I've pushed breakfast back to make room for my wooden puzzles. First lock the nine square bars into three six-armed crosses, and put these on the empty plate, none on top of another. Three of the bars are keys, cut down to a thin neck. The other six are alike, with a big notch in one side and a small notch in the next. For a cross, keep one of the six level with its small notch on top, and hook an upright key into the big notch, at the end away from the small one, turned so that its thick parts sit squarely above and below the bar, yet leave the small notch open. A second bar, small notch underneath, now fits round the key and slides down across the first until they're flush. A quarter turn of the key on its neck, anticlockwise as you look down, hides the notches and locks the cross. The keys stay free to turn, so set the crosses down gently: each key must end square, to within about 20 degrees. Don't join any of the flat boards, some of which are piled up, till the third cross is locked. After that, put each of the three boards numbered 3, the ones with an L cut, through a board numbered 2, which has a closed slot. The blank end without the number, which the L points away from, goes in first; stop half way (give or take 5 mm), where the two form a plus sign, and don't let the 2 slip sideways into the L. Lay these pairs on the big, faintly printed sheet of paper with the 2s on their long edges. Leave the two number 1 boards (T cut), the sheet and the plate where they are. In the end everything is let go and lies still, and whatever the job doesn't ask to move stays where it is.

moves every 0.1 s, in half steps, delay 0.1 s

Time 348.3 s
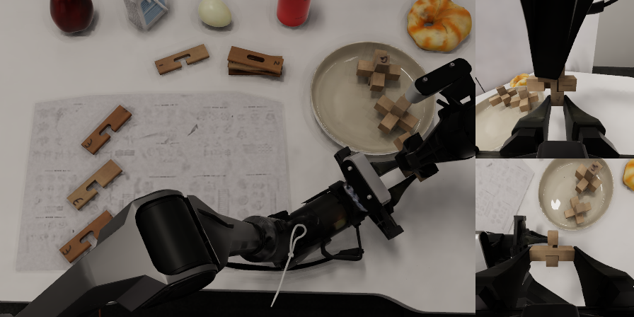C568 R568682326476596517586512550069 L570696324585512551550510414019

R497518499
R495510504
R493506509
R494506508
R496506506
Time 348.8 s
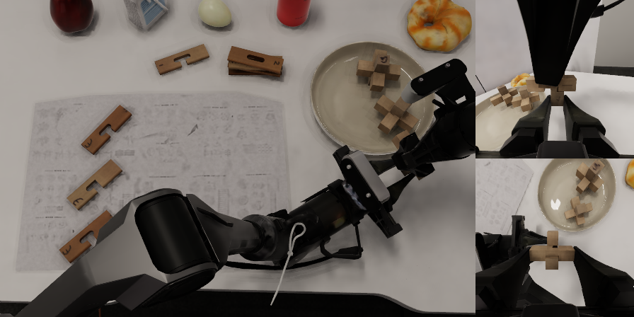C568 R568683327476596517586512550069 L569696325585512551551509414019

R496512501 L502498495
R496518499 L502500495
R497522499 L502498495
R497526497 L502498495
R498528494 L502498495
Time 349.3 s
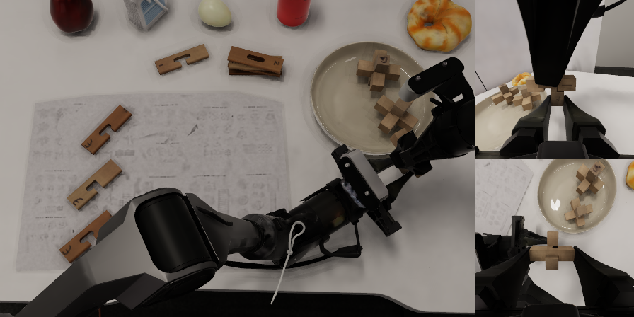C568 R567684328476596517586512550069 L569697326585512552551509414019

R498528494 L502494495
R499526492 L504492494
R500524494 L505490496
R501518496 L502494499
R499510498
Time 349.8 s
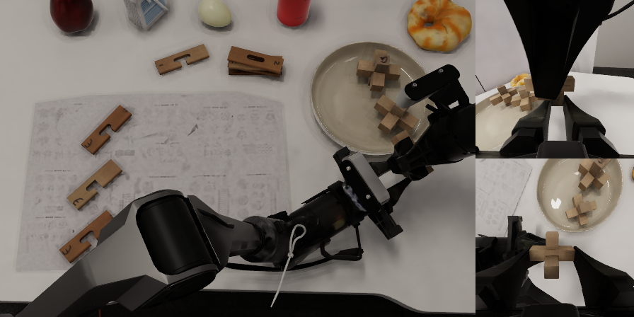C568 R567687327476596516586513550069 L570696324585511551550509414019

R499508498 L499504504
R499508498 L499504503
R499506498 L497504503
R499506498 L499504503
R499504498 L499502503
hold
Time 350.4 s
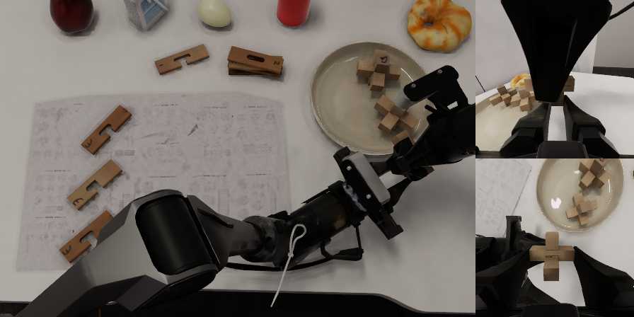C568 R567687327477596516586513550069 L570696324585512551550509414019

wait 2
R502502499498514501490
R502502499496528501490
R504502499494540502490
R506500498492544501490
R505498496494546500490
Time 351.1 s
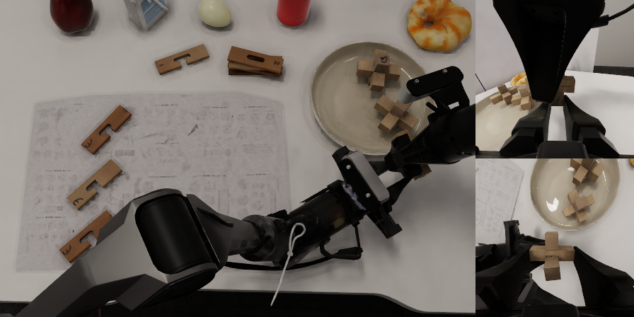C568 R567688327478596517593515533069 L569697325585513551550509414019

R505496496494546500490 L502496499
R505494496494544500490 L502496499
R504494494494544500490 L502496499
R502494495494546500490 L502496499
R502494495494546500490 L502496499
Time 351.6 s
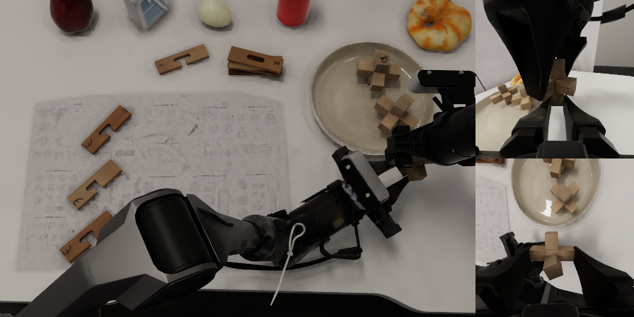C568 R568688327483597518599516504069 L569697325585512551550509414019

R505496496494546500490
R505496496494546500490
R504494494494544500490
R502494495494544500490
R502494495494544500490
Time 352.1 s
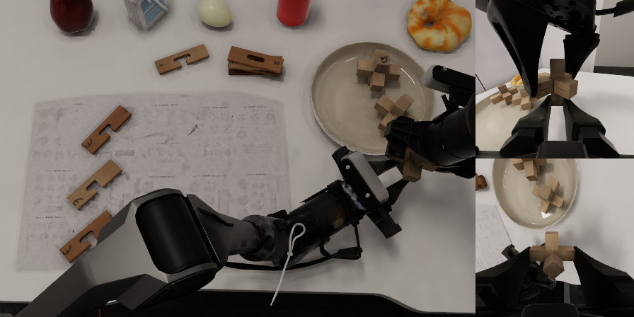C568 R569688326490598518593516468069 L569697325585512551551509414019

R502494495492546501490
R502494495492546503490
R503494497492546501490
R501496496492544501490
R501496496492544501490
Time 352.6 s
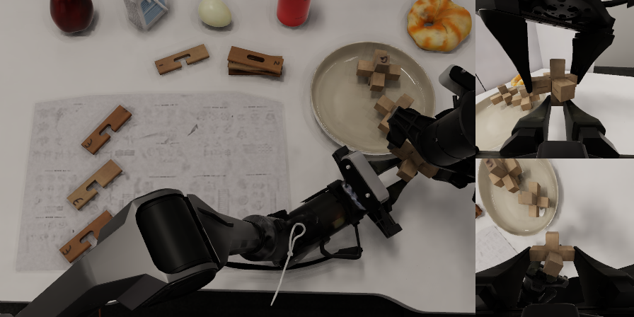C568 R569688326494598517578515439069 L570696325585512551551509414019

R501496496492544501490
R501496496492544501490
R501496496491544499490
R501496496491544499490
R501496497495530498490
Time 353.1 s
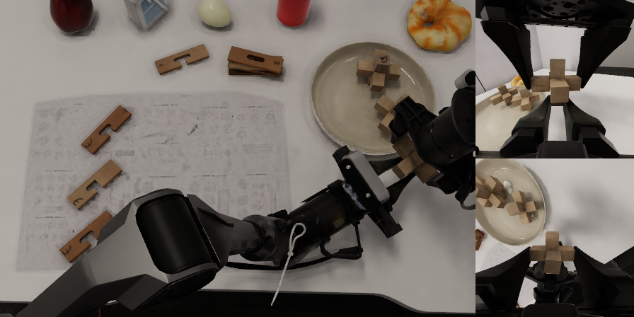C568 R569688325498599513555512417069 L570696325585512551551509414019

R501496497497516499490
hold
hold
hold
hold
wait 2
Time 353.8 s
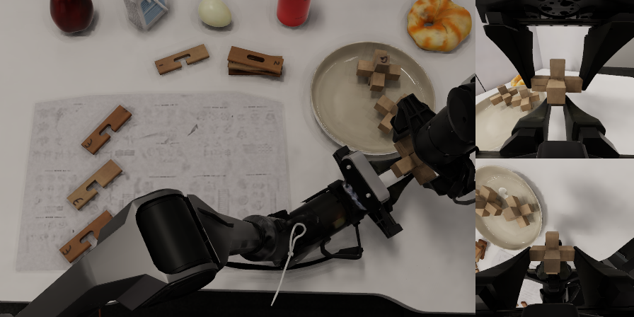C568 R569688324499599512548511413069 L570696325585512551550509414019

hold
hold
hold
hold
L498502501499500503517
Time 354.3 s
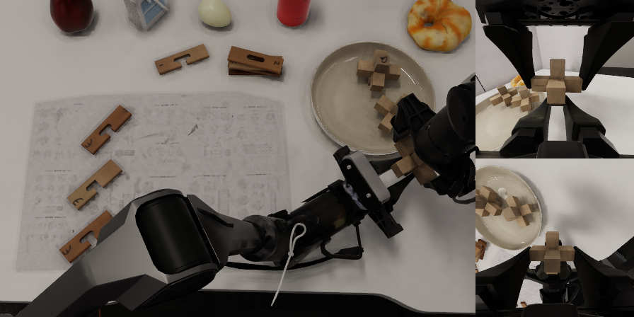C568 R569688324499599512549511413069 L570696325585511551550509414019

L498502501499500503517
L498504501499500503510
L497512499
L497514499
L497514499
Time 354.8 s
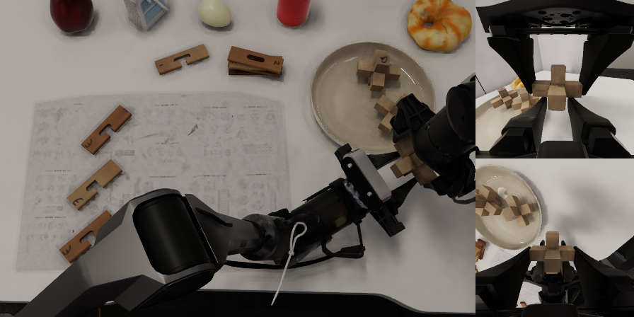C568 R569688324499599512549511413069 L570694325585510551550509414034

L495514498
L492512494
L467508480
L443502465
L438492463
R489496529501492497490 L433488490498496505500
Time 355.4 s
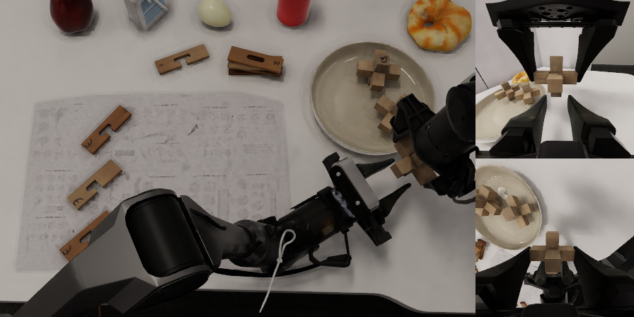C568 R569688324499599512549511413069 L563696320585514550549510414034

R478494557502486495490 L428488517495492515500
R469492573504480492490 L423494534492490520500
R464494572504478492490 L416498543492488524506
R464496570503476490490 L413502542490488527506
R464496570503476490490 L412504540489490529500
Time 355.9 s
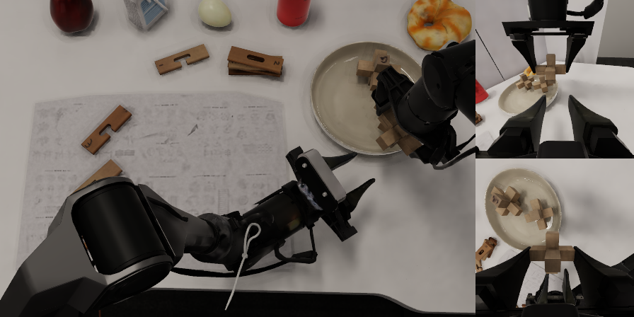C568 R563687338502599515558511419069 L548693325580527554553512416039

R476498547502484493490 L439504526493494522500
R474506545502484493490 L438506522493494522500
R469512549501482491490 L427504522493492522500
R461516563500478489490 L413504525490490525500
R472510542502484493490 L435504519493492517500
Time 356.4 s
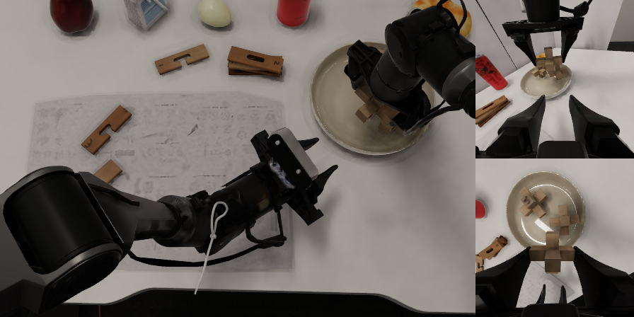C568 R556689351505599516568509427069 L534693329572542556555515418039

R474524535497484492490 L433506515492494518505
R474540535495486491490 L426506512490494520505
R469552543494484489490 L411508513488492526500
R478538527495488493490 L434508511492492518500
R488532513498492494490 L430510506492492518500
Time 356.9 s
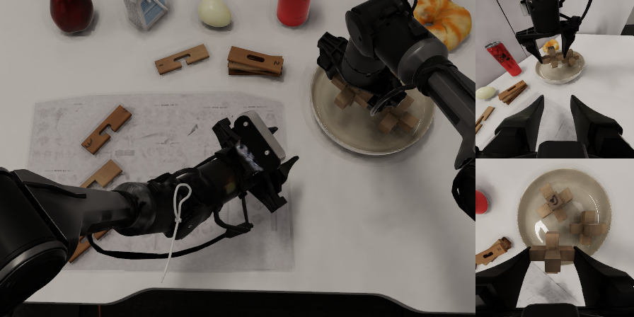C568 R550697358509599514574503433069 L520692333563554557557517420044

R498530505499494498490 L422510502490492520500
R498534505 L407510501487492524500
R499526504 L431510503489494517500
R499520503 L433510496489494517505
R501518502 L425512491485492518505
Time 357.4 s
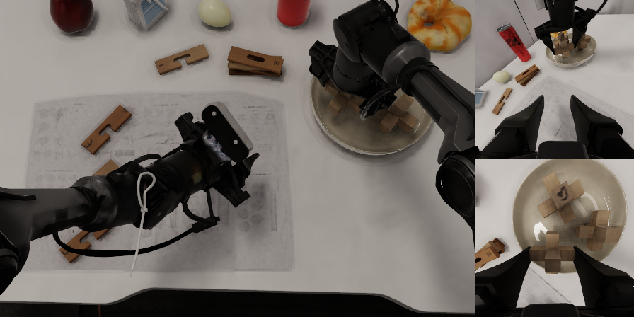C568 R550703358509599512575501434069 L507693333554564555558520421046

R501518502 L409512488484490521500
R501514502 L431512491487492517500
R501512502 L431514486486492515500
R501510502 L426514482485492518500
R500510500 L411516477481490519500
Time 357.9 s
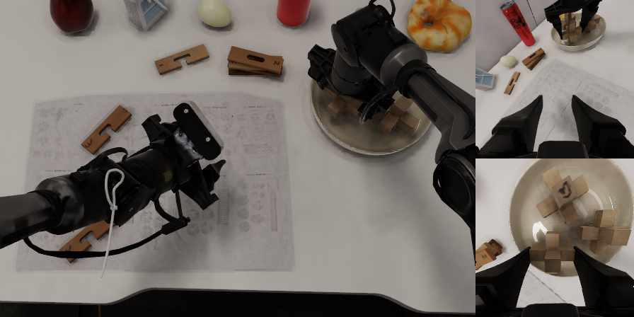C568 R549705359509599513576501435069 L494694331544573552559520422048

R502508499 L432514482486492515500
R502506499 L432516477484492514500
R501504502 L426516471482490515500
L415518464479490518500
L437516472481494513500
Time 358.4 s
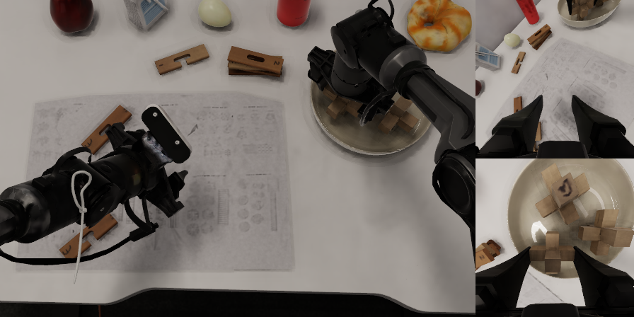C568 R549706359509599513576501435069 L478695326531583546561520423048

L439518466481494513500
L433518460479492514500
L421520452474488518500
L440518464479492514500
L443518459479494514500
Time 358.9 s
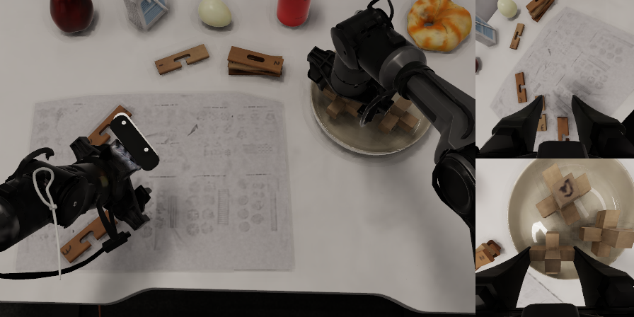C568 R549706359509599513576502435069 L467697320522590537562516423048

L438518452476492515500
L431520444472492516500
L429524438470492517500
L435524438470492517500
L446520443471494515500
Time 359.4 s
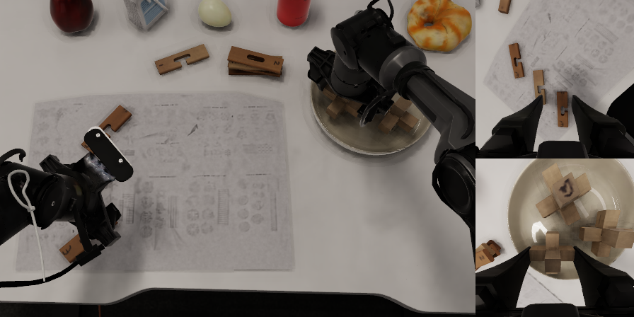C568 R549706359509599513576502435069 L455700311511597523565510425048

L459516455479496512500
L467514461480496509500
L472514463481496507500
L475514466481496507500
L478514469483498506500
